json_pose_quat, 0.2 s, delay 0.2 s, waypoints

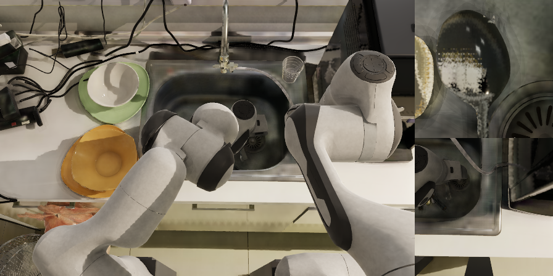R 328 -252 551, 5 -2 -100, 2 -100 3, 78. L 528 -91 30, 11 -2 -99, 10 -99 3, 7. Camera -27 3 1343, 38 2 -92, 2 -100 -1
{"right": {"position": [0.328, -0.252, 0.551], "rotation": [0.012, 1.000, 0.010, 0.025], "gripper": 0.078}, "left": {"position": [0.528, -0.091, 0.030], "rotation": [0.012, 0.997, 0.051, 0.054], "gripper": 0.007}}

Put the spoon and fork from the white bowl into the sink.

{"left": {"position": [0.524, -0.075, 0.071], "rotation": [0.013, 0.997, 0.051, 0.055], "gripper": 0.034}}
